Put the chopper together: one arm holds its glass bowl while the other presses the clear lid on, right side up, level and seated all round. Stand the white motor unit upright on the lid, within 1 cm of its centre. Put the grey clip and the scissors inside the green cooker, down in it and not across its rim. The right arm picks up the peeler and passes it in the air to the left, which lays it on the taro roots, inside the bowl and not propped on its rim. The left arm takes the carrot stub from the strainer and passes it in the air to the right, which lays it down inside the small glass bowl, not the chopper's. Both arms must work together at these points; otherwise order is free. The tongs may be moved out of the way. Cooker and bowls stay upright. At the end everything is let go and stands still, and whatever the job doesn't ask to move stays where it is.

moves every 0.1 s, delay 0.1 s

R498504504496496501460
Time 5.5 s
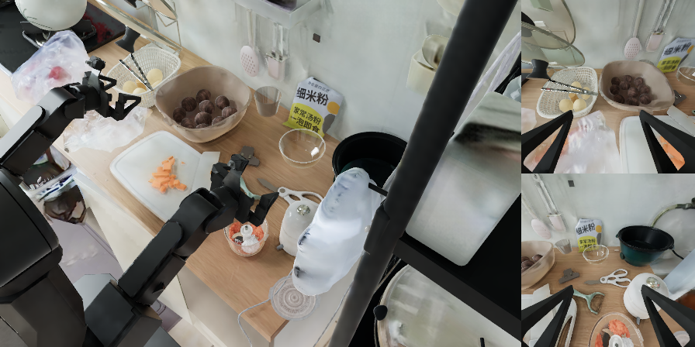C550 R496687401562534570574501433099e427699306 L410689477561538570575501434099e324699398

R496507510493492503460
R497510514490490503460
R498510517488488503460
R496511519488487504460
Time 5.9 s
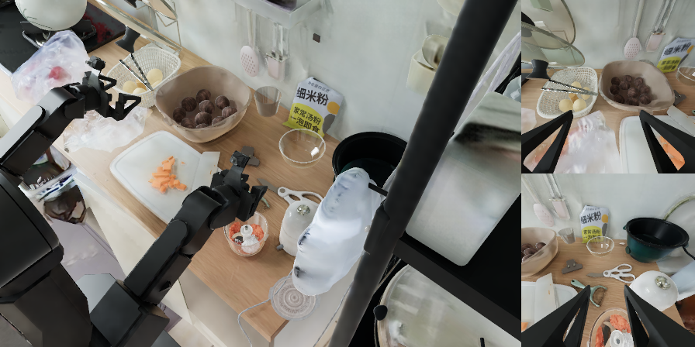C550 R494691403553545571581498441041e432698307 L410689477561538570575501434099e324699398

R497512518487487503466
R497512518487487503486
R497512518487487504500
R497513517487487504500
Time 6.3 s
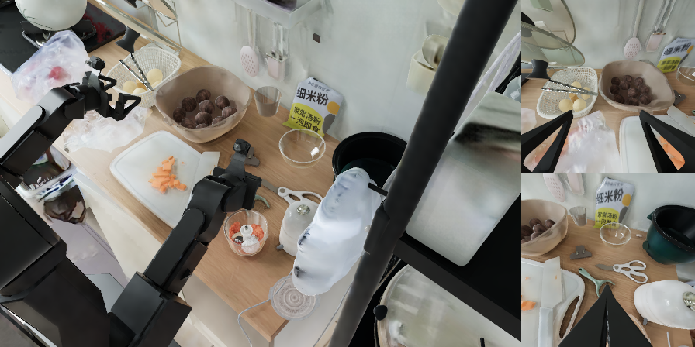C550 R491696410537561570590494457000e443696310 L410689477561538570575501434099e324699398

R498513517487488503500
R498514516487488504500
R497514517487487504500
R499514516486487504500
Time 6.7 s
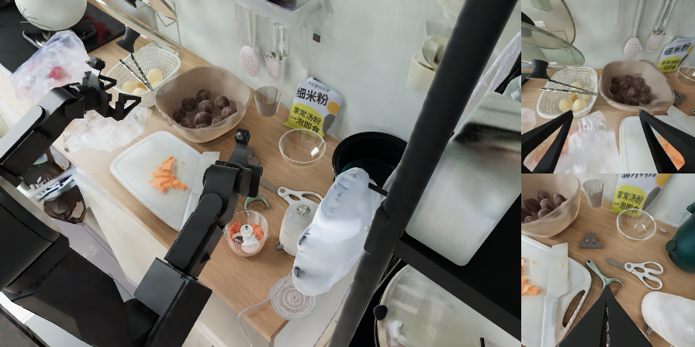C550 R489701416521574563597494475000e453693316 L410689477561538570575501434099e324699398

R499514515487488504500
R502509510492493502500
R500509507492494502500
R498509506492493502500e521487509
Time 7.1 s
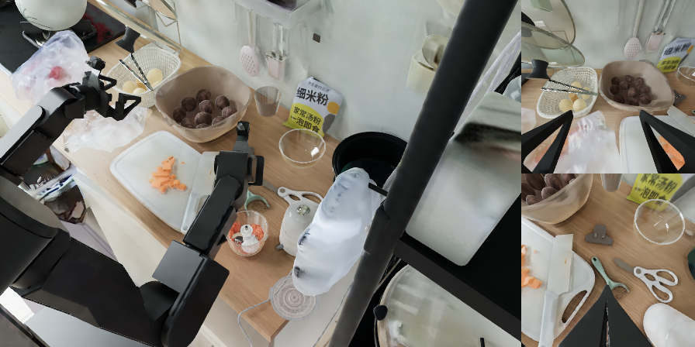C550 R487706421509583554599496490000e461689323 L410689477561538570575501434099e324699398

R500506510493494501500e524484510
R504505505493495500500
R502505505494495501500
R500506505494495502500
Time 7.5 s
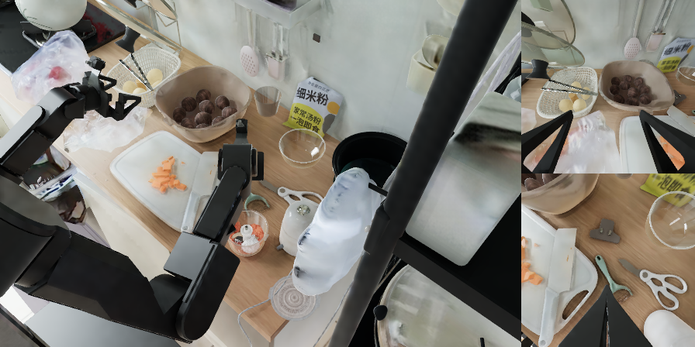C550 R486708423503588547600498498000e467685326 L410689477561538570575501434099e324699398

R500504506494495502500
R500504507495496501500e518485509
R500502506497497501500e515488505
R503501500498498498500
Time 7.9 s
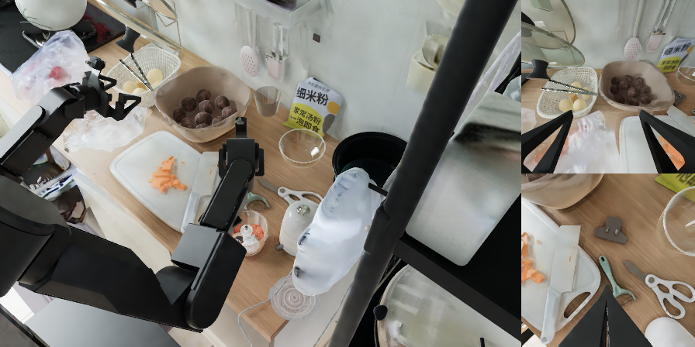C550 R485710426497591542600501504000e470682329 L410689477561538570575501434099e324699398

R505500498
R503499499
R503499498
R503499498
R503499499
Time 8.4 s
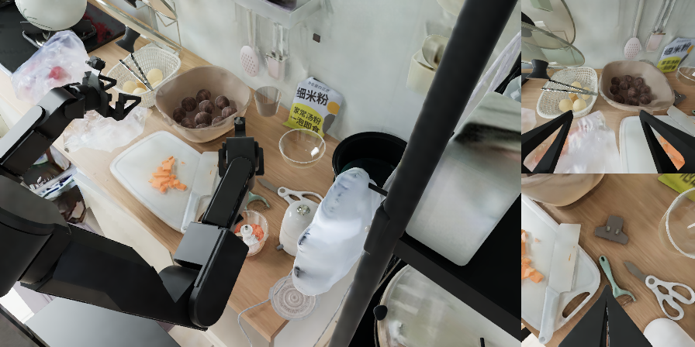C550 R485711426498591541600500505000e472681330 L410689477561538570575501434099e324699398

hold
hold
hold
R501501500498495499540
R502503499496491498540
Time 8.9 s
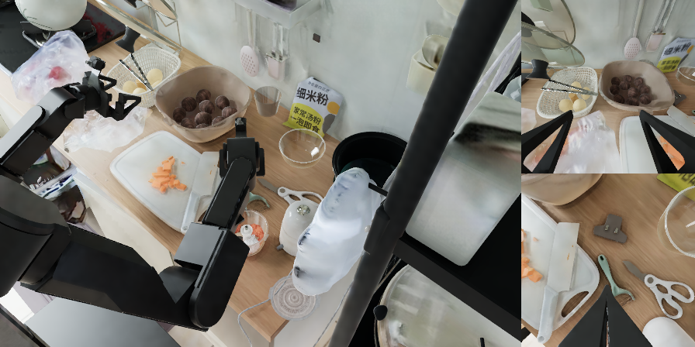C550 R485711425498591541600500506004e473680330 L410689477561538570575501434099e324699398

R505507498494487497534
R505510496493485497513e524476506
R505512496492485497500e525474507
R508512494491484495500
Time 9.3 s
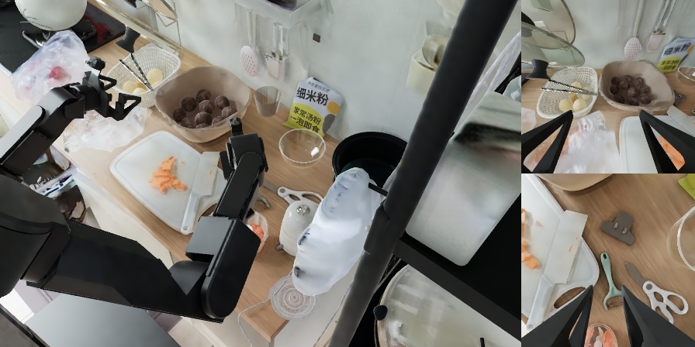C550 R486712425494594534597497526041e478674332 L410689477561538570575501434099e324699398

R505512497492485497500
R503512497492485497500
R503512498492485498500e514478516
R503513499493486498500e513478517
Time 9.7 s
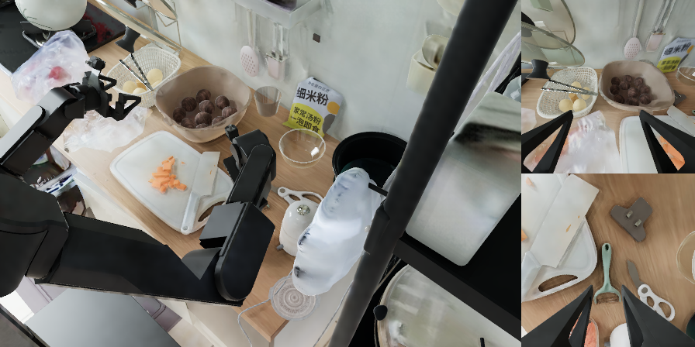C550 R487716424492597523588496548041e484667336 L410689477561538570575501434099e324699398

R505517497494492498500
R504520497496498499500
R498520498497499501500
R496516500497499502500
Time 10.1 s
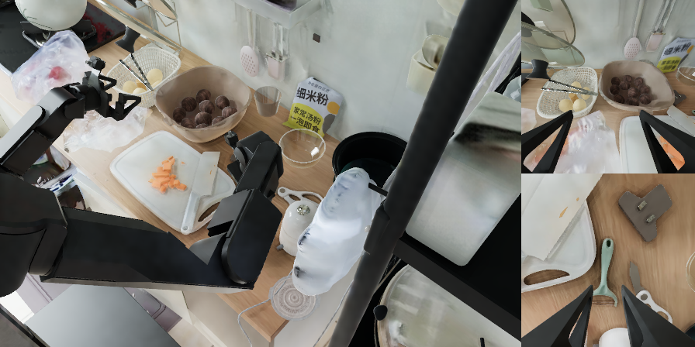C550 R490721423492598517583497556041e487662340 L410689477561538570575501434099e324699398

R494512503
R492509506
R492507507
R493508506
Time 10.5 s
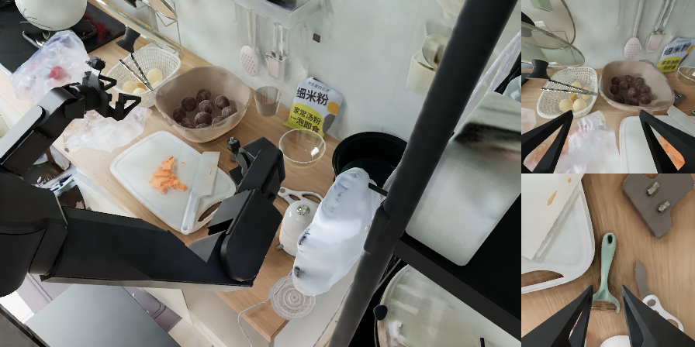C550 R490725422491598515583499556041e487662341 L410689477561538570575501434099e324699398

R493509505
R493507505
R492504505
R493502504
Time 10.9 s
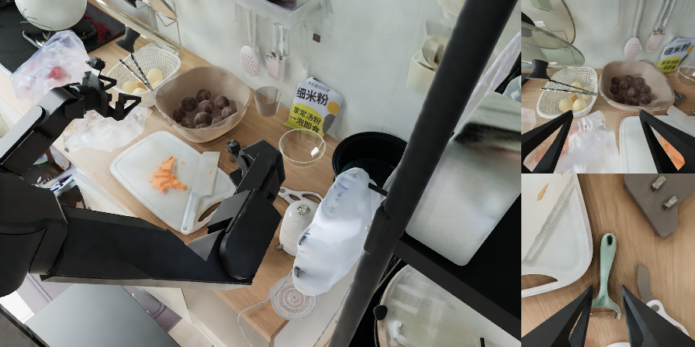C550 R490728422491598515583499556041e486662342 L410689477561538570575501434099e324699398

R493501505
R493501505
R493501505
R494500504
R497500502
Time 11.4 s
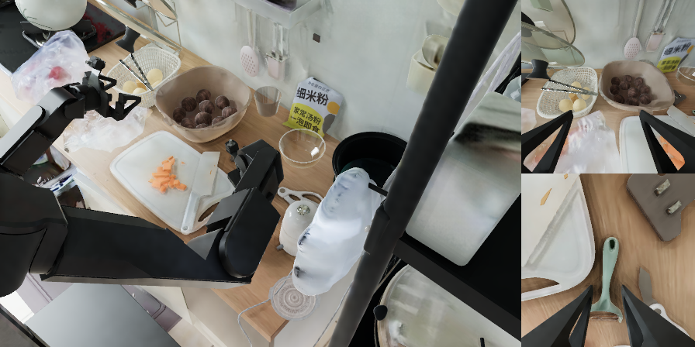C550 R489728423490598515582499557041e486662343 L410689477561538570575501434099e324699398

hold
hold
R500500500499500500460
R500500500499500500460
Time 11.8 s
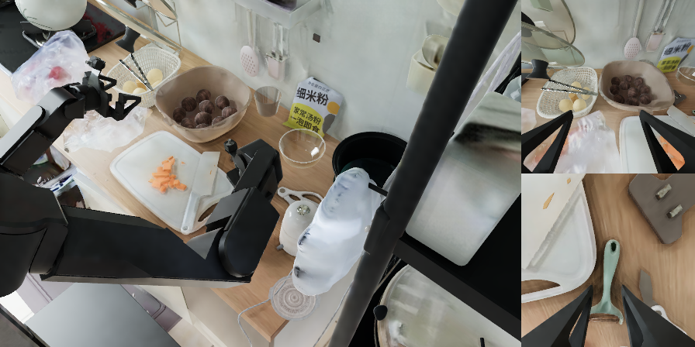C550 R488728423490598515582500557034e486662343 L410689477561538570575501434099e324699398

R499500501500500501473
R499500501500500501484
R500500500500500500485
R500500500500500500485
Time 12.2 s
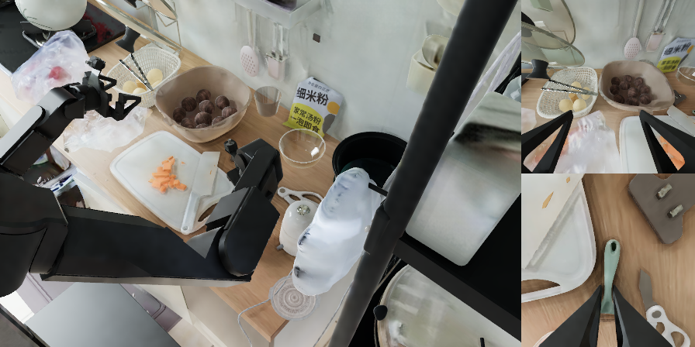C550 R488728423490598514582500557016e486662344 L410689477561538570575501434099e324699398

R498485501500501502490 L508500496496503497460
R497470502501502504490 L515499493492506493460
R501473504503500502490 L511497497495504494461
R501479507506502507490 L515496497494504493481
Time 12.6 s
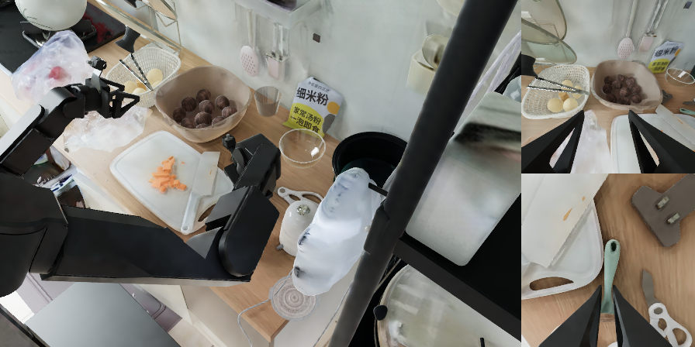C550 R486723424486598513583504556016e486662343 L413689475567539564571493430058e325699398

R499484504505505514490 L521500492489507490500
R501486503504507516490 L527500491487509488500
R502487503504508516490e506492498 L526500492487509488500
R500486505504508516490e506491499 L525501492487508489500
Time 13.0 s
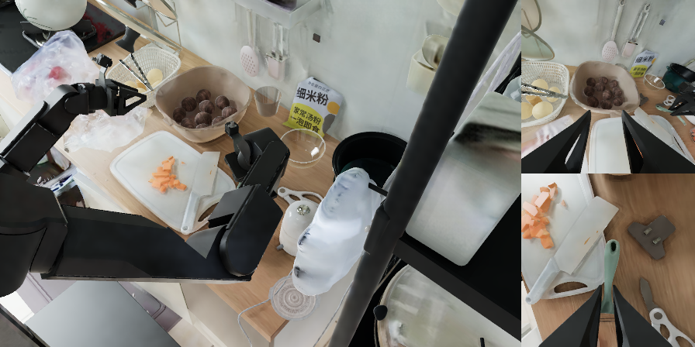C550 R482716428467592522583517553016e486661344 L422687471579536549560473425045e329699400

R502488502503506514490 L526502491486508489500
R502490501503507516490 L528501490486509488500
R501491501503507517490 L527501492486509489500
R499490504504507517490 L526502492486508489500
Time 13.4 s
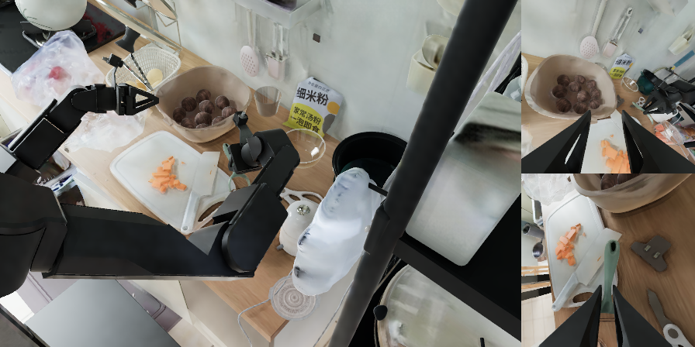C550 R479710431448579531581534548016e487660344 L432686466590530531542450424045e334700402

R497490504504507517490e502498499 L526501492486508489500
R492490506504507517490e501499500 L527502490486509489500
R493494503502505515490 L527503491486509489500
R495490504503506517490 L528503491485509489500e515498511
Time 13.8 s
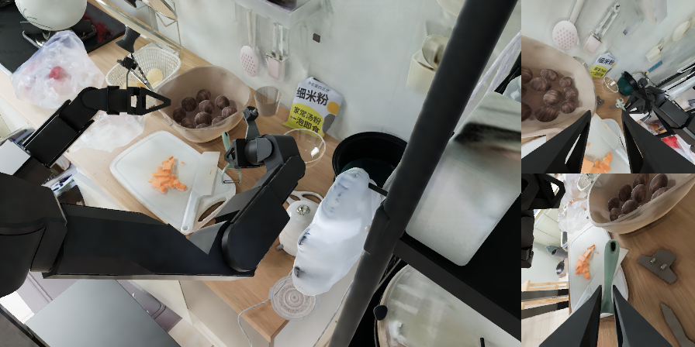C550 R476704434433561542574551545016e487660345 L441685461597518514522431431045e340699404

R494493504503506517490 L529503490485509489500e515497512
R490492506504506518490 L530504487487511490500
R488495505503505518490e494508501 L529504488487510490500
R489495504503506518490e495507500 L530504487486510490500
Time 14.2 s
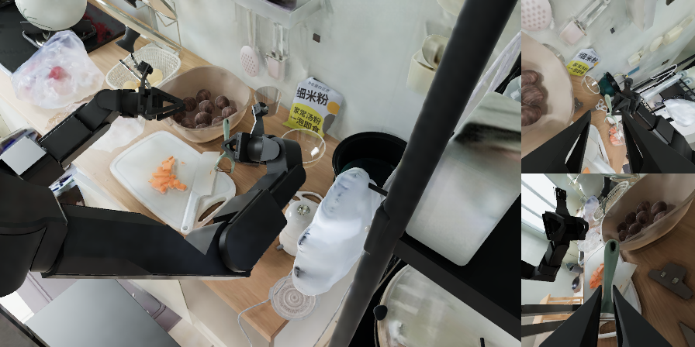C550 R474697437424540551563564543016e485662345 L450684458600502499501417444045e345699408

R491497503502505516490 L531503483486511490500e521495511
R493500500502503510490 L522505489491507494500e511496512
R491500502502503511490 L518507492493506496500
R492494503503504515490 L516504493492506495500
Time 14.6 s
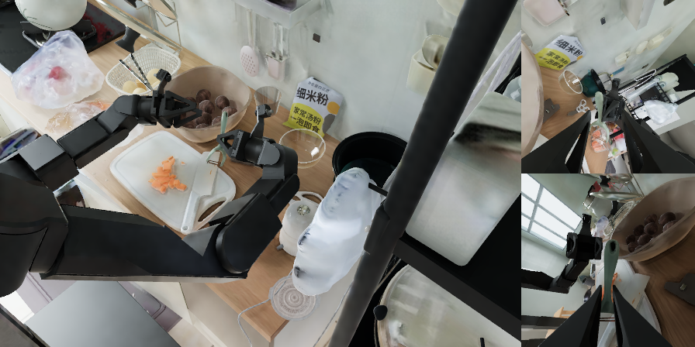C550 R471693439421523557552573543016e484664345 L459683453598487488483411457045e352697411

R493497502502503512490 L515504495494505497500
R493500501501503510490 L511501494496503498500
R495497502502504511490e495507497 L506501495e498498508
R494497501503503510490 L504501496e495498509
